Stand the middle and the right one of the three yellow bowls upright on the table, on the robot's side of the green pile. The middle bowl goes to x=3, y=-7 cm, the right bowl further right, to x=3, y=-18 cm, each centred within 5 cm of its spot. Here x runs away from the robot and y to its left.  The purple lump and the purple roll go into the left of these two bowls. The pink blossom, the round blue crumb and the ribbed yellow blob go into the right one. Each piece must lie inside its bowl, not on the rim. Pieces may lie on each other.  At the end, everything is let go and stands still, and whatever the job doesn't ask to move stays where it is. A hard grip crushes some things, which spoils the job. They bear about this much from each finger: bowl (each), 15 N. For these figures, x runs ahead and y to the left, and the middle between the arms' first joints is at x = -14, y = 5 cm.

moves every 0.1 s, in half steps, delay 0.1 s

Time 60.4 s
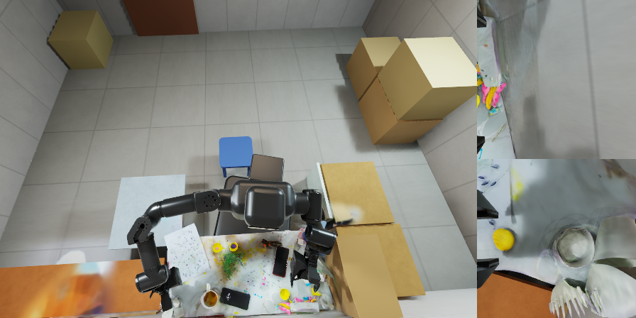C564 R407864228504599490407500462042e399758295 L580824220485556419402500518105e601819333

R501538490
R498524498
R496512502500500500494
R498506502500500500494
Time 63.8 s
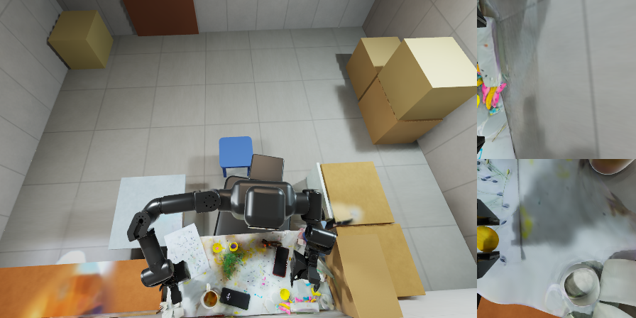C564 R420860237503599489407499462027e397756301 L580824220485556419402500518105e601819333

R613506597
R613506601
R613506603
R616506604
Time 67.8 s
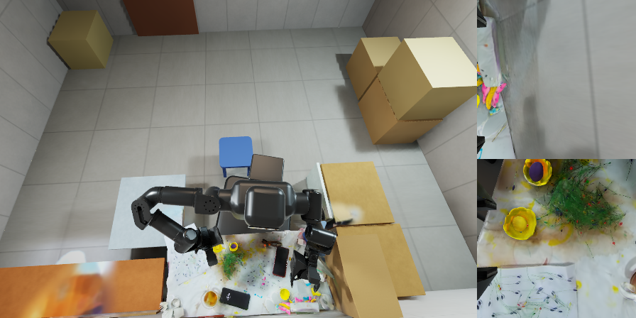C564 R460844277504599491407500462059e395750315 L580824220485556419402500518105e601819333

done
